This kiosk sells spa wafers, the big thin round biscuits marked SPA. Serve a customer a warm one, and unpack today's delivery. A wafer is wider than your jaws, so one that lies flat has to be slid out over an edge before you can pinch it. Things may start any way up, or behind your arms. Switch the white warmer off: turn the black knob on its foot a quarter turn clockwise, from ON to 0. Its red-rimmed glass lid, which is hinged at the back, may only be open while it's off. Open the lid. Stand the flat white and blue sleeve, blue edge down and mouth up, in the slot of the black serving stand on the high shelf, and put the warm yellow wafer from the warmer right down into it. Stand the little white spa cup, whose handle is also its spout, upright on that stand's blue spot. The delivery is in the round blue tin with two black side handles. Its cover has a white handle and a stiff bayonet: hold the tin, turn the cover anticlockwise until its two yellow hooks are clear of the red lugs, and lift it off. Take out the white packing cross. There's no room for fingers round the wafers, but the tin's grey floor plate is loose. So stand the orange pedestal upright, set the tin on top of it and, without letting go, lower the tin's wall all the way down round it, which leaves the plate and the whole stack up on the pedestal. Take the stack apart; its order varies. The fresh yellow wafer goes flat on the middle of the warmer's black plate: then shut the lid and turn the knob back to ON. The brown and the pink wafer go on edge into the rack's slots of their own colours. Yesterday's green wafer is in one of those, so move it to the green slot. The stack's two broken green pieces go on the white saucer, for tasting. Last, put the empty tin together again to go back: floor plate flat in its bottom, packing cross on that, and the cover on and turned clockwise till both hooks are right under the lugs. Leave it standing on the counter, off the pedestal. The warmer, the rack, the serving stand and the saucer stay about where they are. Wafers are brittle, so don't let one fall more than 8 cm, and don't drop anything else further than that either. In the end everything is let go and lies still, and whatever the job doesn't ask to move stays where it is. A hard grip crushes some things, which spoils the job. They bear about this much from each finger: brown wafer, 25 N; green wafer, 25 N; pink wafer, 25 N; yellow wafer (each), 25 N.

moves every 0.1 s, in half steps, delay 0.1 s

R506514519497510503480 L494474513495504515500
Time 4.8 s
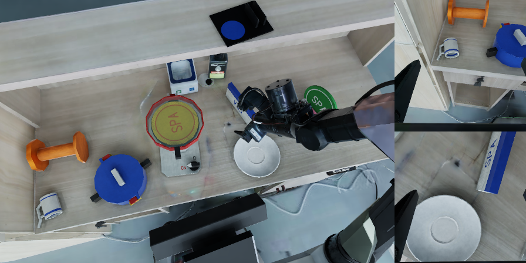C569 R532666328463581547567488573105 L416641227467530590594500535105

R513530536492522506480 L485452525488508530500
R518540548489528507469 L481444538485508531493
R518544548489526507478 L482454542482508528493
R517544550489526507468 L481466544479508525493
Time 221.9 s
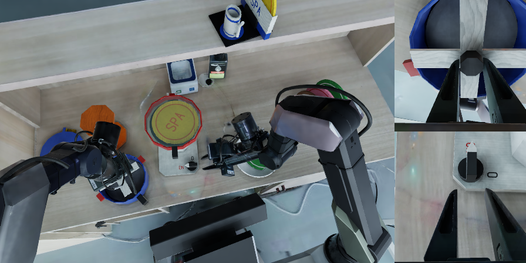C569 R501690300419557489487502599026 L440682288495600508584500554022

R496492505
R497494503
R497496501
hold
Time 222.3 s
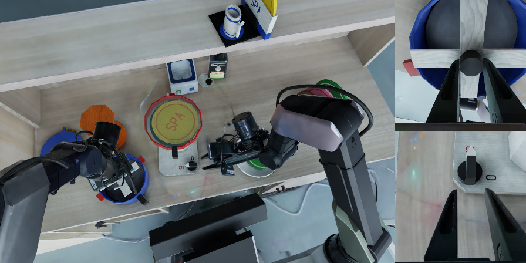C569 R501689300418556489487501599026 L440682288495600508584500554022

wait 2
R483478488504510499500
R467458474506520500500 L503500499
R458442454508520503500
R460446451510518501505 L503502497
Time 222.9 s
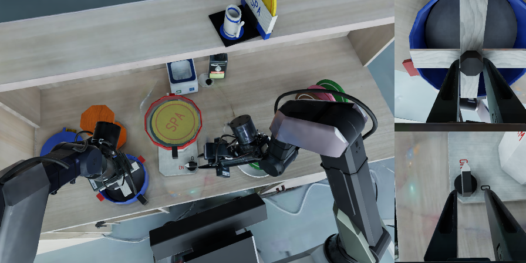C569 R497684299418557500499498600026 L440682288495600508584500554022

R458450450512516502505 L505502497
R459472446513506500506 L505500497
R462494445515496499500 L506500496
R465516448511498497500 L503514497
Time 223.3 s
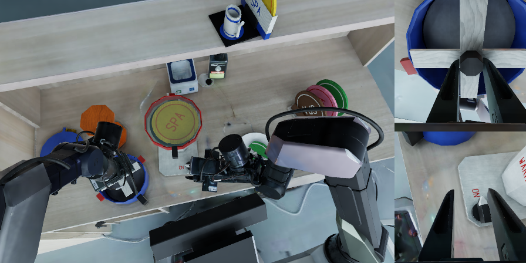C569 R489676291418555514509488599032 L441682288495599509584500554022

R465530448506500496500 L503528499
R462536451499512497500 L501546498
R455534458496524501500 L499560496
R453534459493530502500 L498560493
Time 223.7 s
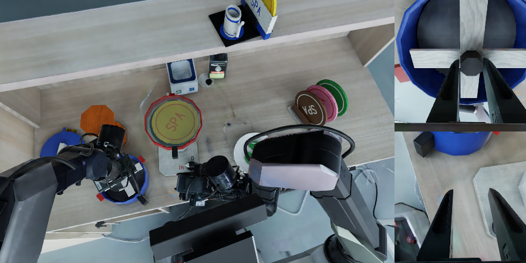C569 R481679284419555523517485597033 L442687289495599510584499554022

R453536459491532503500 L497552495
R450534460491532503500 L497530497
R450534460491532503500 L496514499
R450532460492532504500 L496504501500502500514
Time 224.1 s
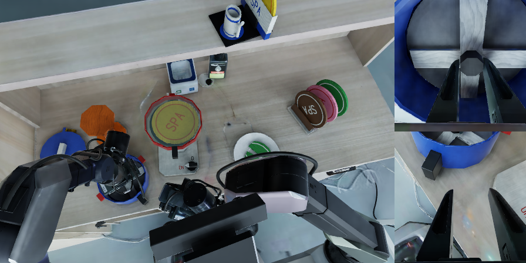C569 R471684278426553542545493589033 L442695288494599508584500554022

R450534460492532504500 L498502499
R450534460491532503500 L498502499500500500513
R452534461491534503500 L498502499500500500505
R469524473496518501500
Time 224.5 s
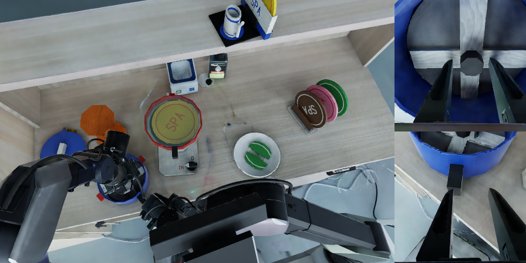C569 R462688273436554555565500576033 L442695288495599509584500553036

R487514483
R500510494 L498472499
R501506498 L500442500
R501506498 L501446503
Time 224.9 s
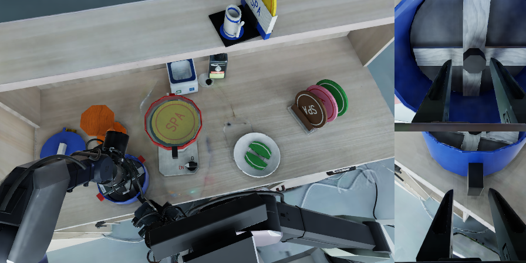C569 R459689270437554557568502573033 L441691287494600507585501553037

R503506499 L494448511504502499500
R503506499 L487448506502506501500
R503504499 L470462515504512501500
L453478526510516501500
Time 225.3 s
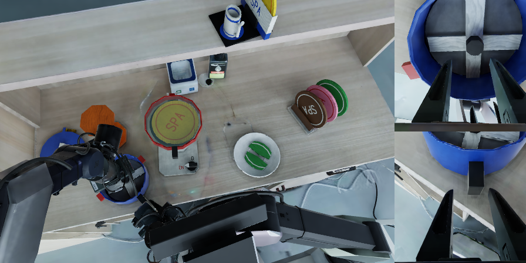C569 R459689269438554556568501574033 L440683288495599509587500550037

L442496523508514501500
L442498521506512500500
L442498521506510500500
L444498523506510500500
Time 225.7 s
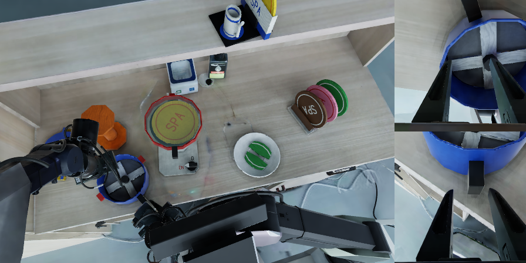C569 R459690269438554556568501574033 L429682292496599514592498539037

L441498525504508499500
L441500525504506499500
L442504523502508501500
L443504519502510501500
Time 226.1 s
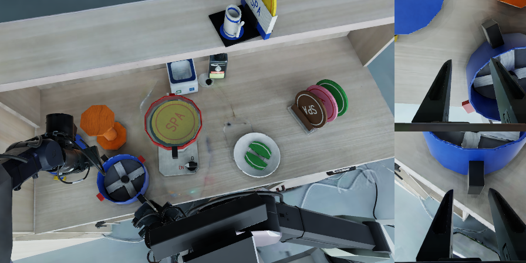C569 R459690269438554556568501574033 L418681297497598519595497532037

L444504521502514501500
L442504521501516503500
L442506521501520503500
L443506519501522503500
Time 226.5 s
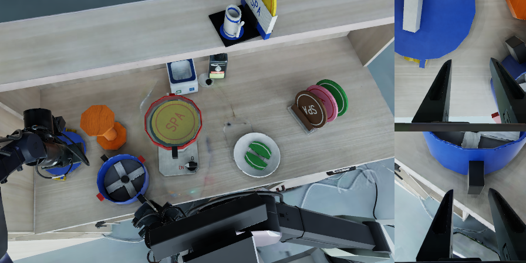C569 R459690269438554556568501574033 L407682302498598520598498519037

L465504511501510503500
L469504511502510501500
L468504513502516501500
L464504513501514503500
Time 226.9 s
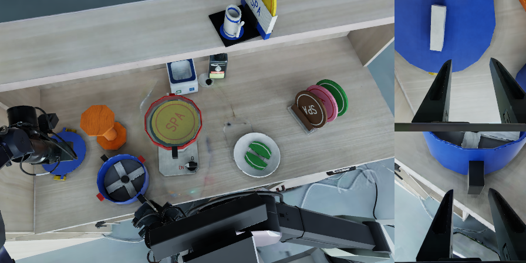C569 R459690269438554556568501574033 L399682304499598522600499507037

L477504507499506502500
L485502506500506500500
L485502506500508500500
L481502506499506502500
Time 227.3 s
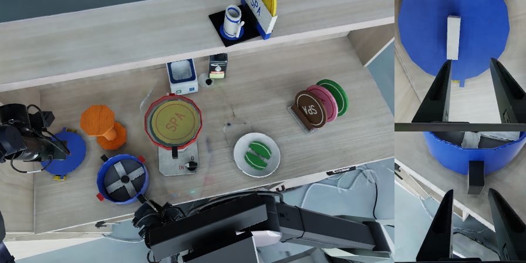C569 R459690269438554556568501574033 L395683306500597522600500500037

L484502505500506500500
L486502504500508500500
L484502503500506500500
L485502506500506500500
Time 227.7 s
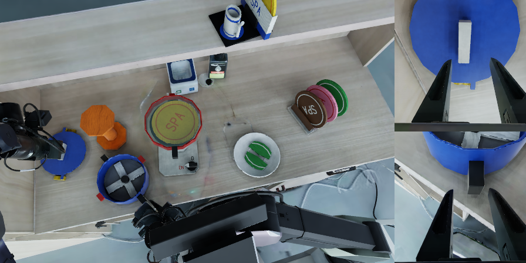C569 R459690269438554556568501574033 L391683307500597523600501495037

L491502503
hold
hold
hold
